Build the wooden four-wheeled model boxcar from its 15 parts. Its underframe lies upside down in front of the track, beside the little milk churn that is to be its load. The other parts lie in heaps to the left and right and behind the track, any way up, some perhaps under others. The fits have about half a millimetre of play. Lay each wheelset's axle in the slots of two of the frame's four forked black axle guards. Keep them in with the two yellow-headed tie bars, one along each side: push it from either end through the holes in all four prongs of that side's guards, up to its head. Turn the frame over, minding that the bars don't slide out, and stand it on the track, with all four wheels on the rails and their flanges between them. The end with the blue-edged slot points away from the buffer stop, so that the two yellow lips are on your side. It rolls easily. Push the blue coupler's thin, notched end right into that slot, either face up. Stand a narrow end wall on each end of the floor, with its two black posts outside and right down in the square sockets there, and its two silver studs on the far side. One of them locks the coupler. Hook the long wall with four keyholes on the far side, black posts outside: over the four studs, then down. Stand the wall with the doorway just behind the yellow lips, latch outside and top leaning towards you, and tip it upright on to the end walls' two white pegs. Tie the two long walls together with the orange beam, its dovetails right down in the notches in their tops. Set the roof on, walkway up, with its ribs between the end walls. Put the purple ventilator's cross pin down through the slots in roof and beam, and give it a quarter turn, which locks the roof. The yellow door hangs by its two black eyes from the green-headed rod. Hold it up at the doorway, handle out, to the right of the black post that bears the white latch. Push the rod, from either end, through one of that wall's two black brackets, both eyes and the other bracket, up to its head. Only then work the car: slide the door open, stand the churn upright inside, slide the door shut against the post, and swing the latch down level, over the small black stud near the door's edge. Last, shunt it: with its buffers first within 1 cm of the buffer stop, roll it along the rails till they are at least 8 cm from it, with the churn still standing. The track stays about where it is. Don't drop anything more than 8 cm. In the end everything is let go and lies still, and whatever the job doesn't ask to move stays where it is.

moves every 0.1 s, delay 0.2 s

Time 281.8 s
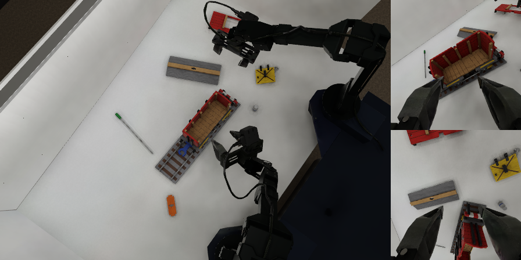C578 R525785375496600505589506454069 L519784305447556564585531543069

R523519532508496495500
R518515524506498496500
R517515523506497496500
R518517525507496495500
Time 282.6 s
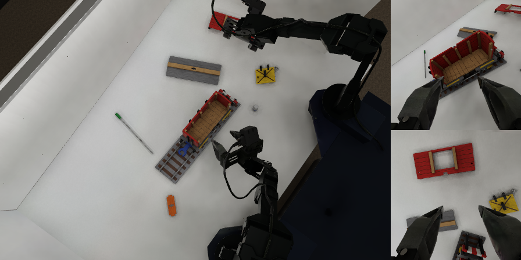C578 R536794395502597523592508461069 L519784305447556564585531543069

R522523530510496494500
R517517521507497495500
R515517519507497495500
R513518518508496495500
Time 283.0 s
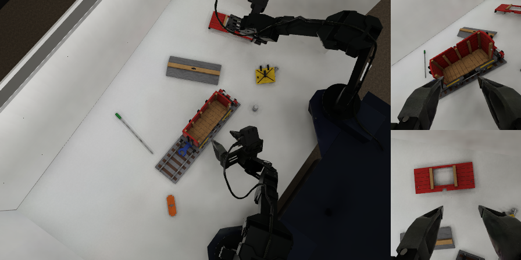C578 R540798403504595532593508465069 L519784305447556564585531543069

R514519518509496495500
R514517516508496495500
R511513509505497496500
R508512506503498496500
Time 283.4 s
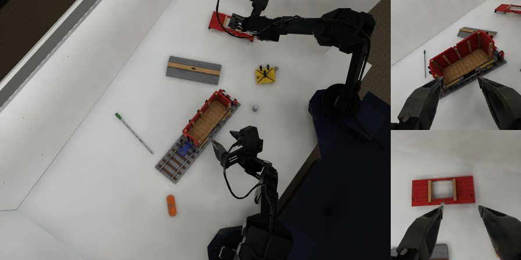C578 R543804411506590543595508469069 L519784305447556564585531543069

R507513504502498497500
R506512504502498497500
R506511503502499497500
R506511502502499497500
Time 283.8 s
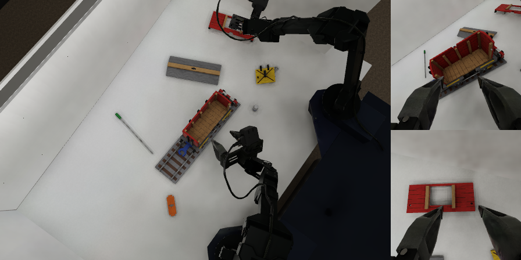C578 R544807413507588546596507471069 L519784305447556564585531543069

R506510503502499498500
R506510503502498498500
R506509501
R506507500
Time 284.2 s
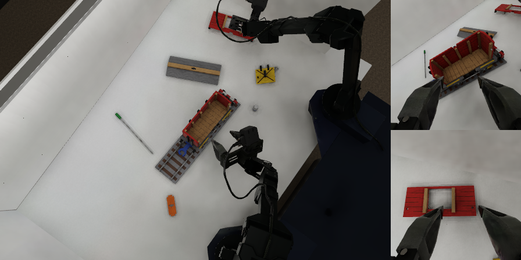C578 R544809415508587549596507472069 L519784305447556564585531543069

R505505498
R506504497
R505503497
R505503497
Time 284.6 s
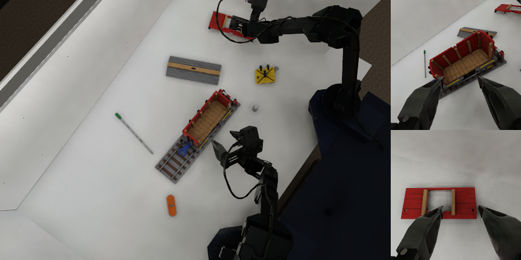C578 R545810416508586550596507473069 L519784305447556564585531543069

R505503497
R504503498
R503502498
hold
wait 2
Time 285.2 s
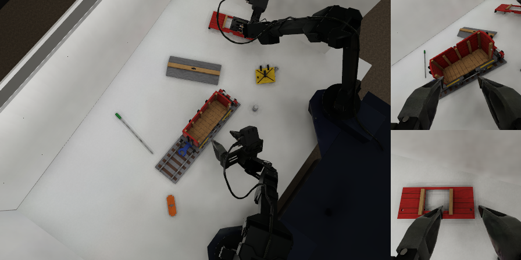C578 R546811415509587549596506473069 L519784305447556564585531543069

hold
R502507505
R503513508
R502512509
R499509509
R498507509
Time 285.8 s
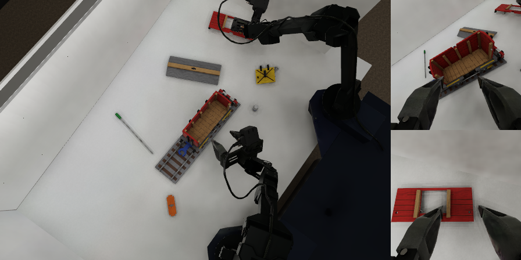C578 R547814416509587549596505473069 L519784305447556564585531543069

R497505508
R497503509
R497503508
R496504509
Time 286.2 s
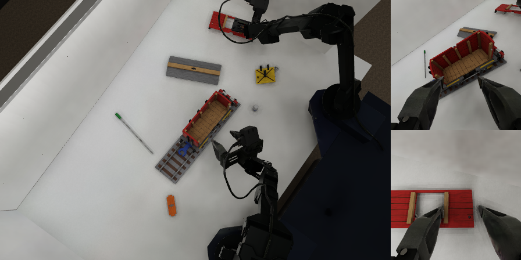C578 R548817418509587549596504473069 L519784305447556564585531543069

R495501507
R496501506
R496502505
R496501505
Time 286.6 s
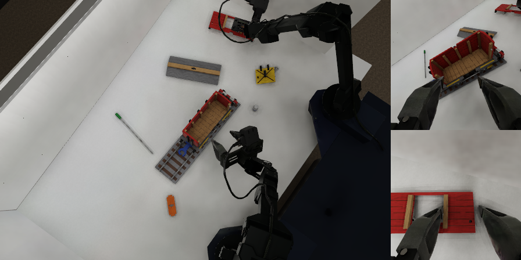C578 R548820419510587549596504473069 L519784305447556564585531543069

R496499504
R496499503
R496499503
R496499503
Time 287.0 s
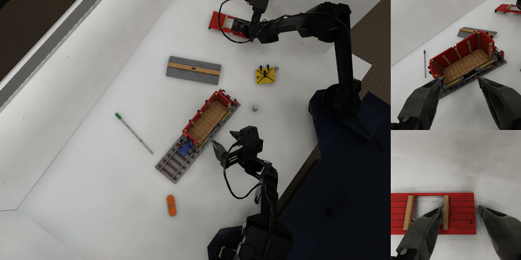C578 R548820419509587549596505473069 L519784305447556564585531543069

R497500503
R497500503
R497500503
R497499502
R498499502500500500500
R497499502
R497499502
R496499502
R497499502
R497499502
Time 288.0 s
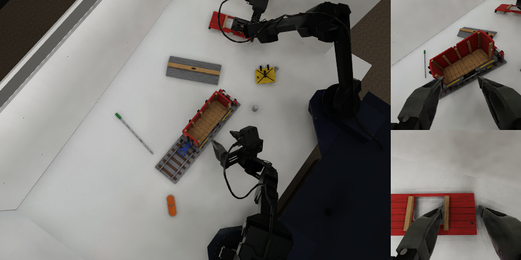C578 R548820420510587549596505473069 L519784305447556564585531543069

R497499501
R497499501
R498499501
R499499501
hold
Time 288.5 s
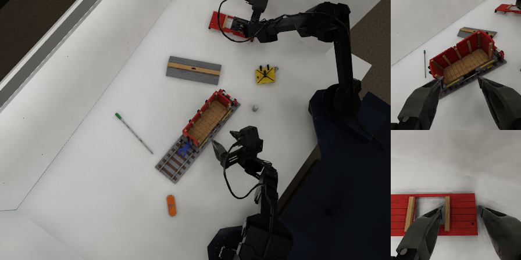C578 R547820420510587549596505473069 L519784305447556564585531543069

hold
R499499500501500500460
R499499501501500500460
R499499500500501500460
R500499500500501500460
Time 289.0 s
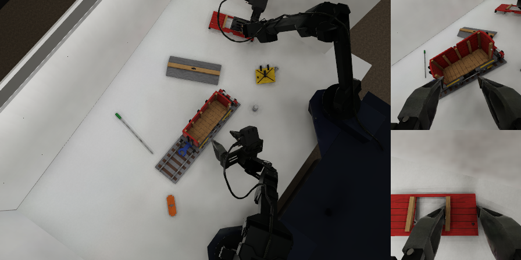C578 R547820420509587549596505473058 L519784305447556564585531543069

R500499499500500500460
hold
hold
hold
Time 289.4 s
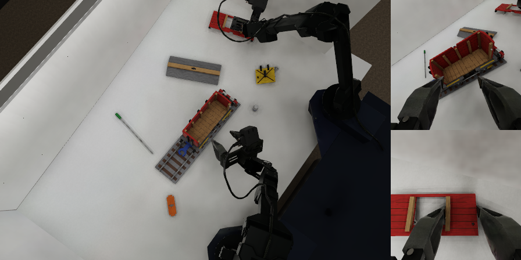C578 R547820420510587549596505473058 L519784305447556564585531543069

hold
R500485500 L499497500500509500460
R500470500 L499494501500517500460
R498459500500498501490 L493484502501521500462
R498458499499496502490 L488477502503522500481
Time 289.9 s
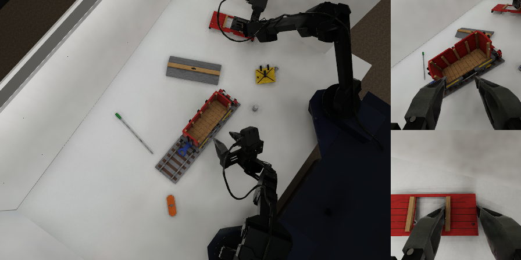C578 R548818420510587549596504473058 L519784306452557567587531537047

R494466493496492502490 L484470503503520503492
R492473489495489502490 L482466503503518505500
R492480488495490502490 L485470503503514506500
R485477479494487502490 L481465504502514510500
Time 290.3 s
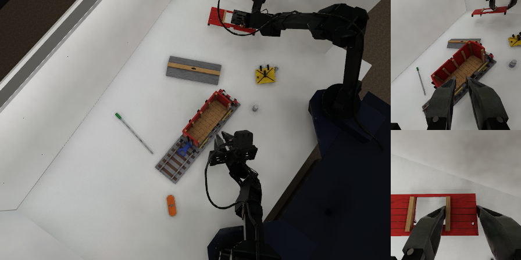C578 R545805418505589546599503484058 L515774307471553580594532513018

R477472470493484502490 L478458506502515514500
R473472466493484502490 L476458507501513515500
R472474466494487503490 L479464508499510515500
R472476469495489503490 L482468508498508514500
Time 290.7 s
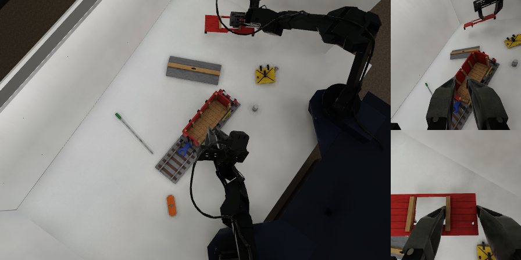C578 R540797410497592538600502502058 L508762308478548585590544497018

R471475472496489503490 L483471508497507513500
R471475471497489503490 L483473508497506513500
R471476471497490503490 L484474508497506513500
R471476471497490503490 L485477509496505513500
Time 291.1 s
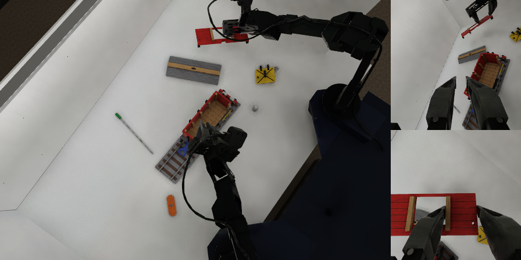C578 R533791400492594532599503514058 L503754309479549585582557488018

R470476471496489503490 L486478509495505512500
R471477471496490502490 L486480509494504513500
R471477471496490503490 L486483508493503513500
R470476469497490503490 L486485508493504513500
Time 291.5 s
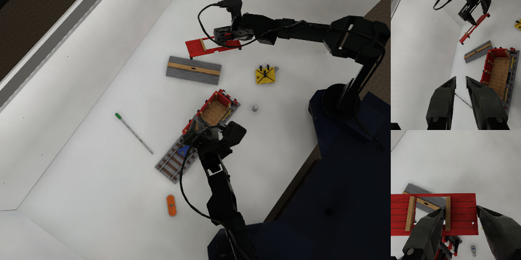C578 R524785390488596526596505526058 L499747311478551583570567478018

R470477469497490503490 L487487508492504513500
R470477469497489503490 L488488508492503512500
R471478469496489503490 L489490508492503512500
R471479469496489502490 L490492509492503511500
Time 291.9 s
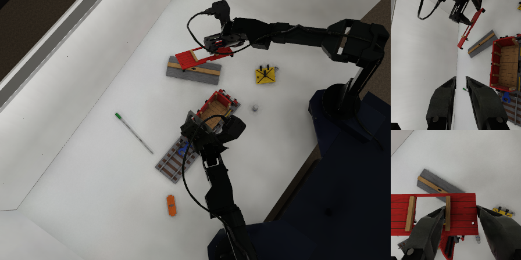C578 R515779379485597520593507537058 L495743313474555579557575466018

R471482469496489502490 L492493509492503511500
R470483468496489502490 L494495510492503511500
R470483468495489502490 L496497510492503510500
R470483468495487502490 L495501513494503508500
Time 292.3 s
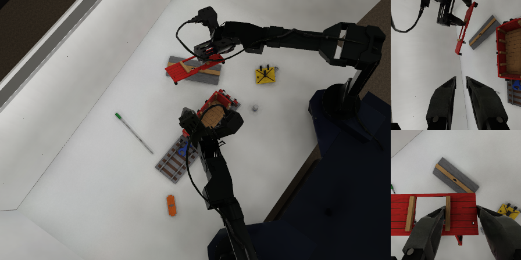C578 R506772367481597512586511550058 L490742315468561573543578454018

R471484468495487501490 L494505516496502505500
R474484471495488502490 L493506517497501504500
R481488480496491502490 L495503514
R483490483496491502490 L498498510
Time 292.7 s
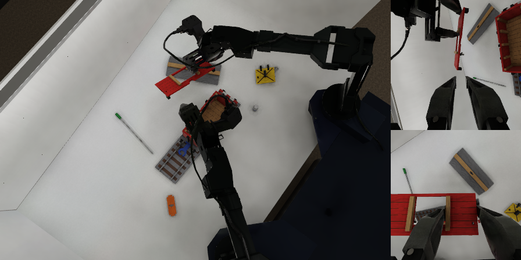C578 R498767357480598504579514560058 L488745318465564569536577447018

R484491485496491502490 L501496506
R484491485496492502490 L501495505
R486491486497493502490 L502495504
R488493488497494502490 L502494505
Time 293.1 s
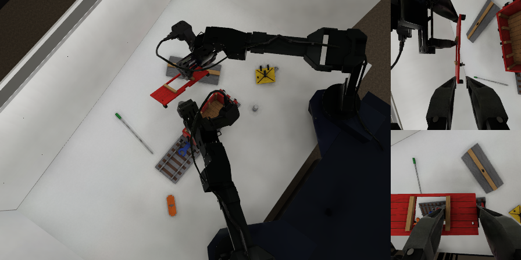C578 R494765352479598497572517567058 L487746320464564568534576445018

R490493491498494502490 L502494505
R490493492497492502490 L501496503
R491494491496490502490 L500497502
R491493491495490502490 L500498501
